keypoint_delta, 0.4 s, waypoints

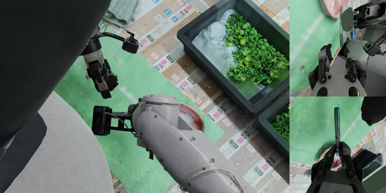R -19 861 269, -19 92 34, 7 -33 94, 7. L -99 836 329, 32 61 -73, 5 -78 -63, 37. Camera 941, 0 94 35, 100 0 0

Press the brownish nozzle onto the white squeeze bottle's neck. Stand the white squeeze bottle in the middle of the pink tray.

R442522514496505455501520442 L463490501526548546529519561
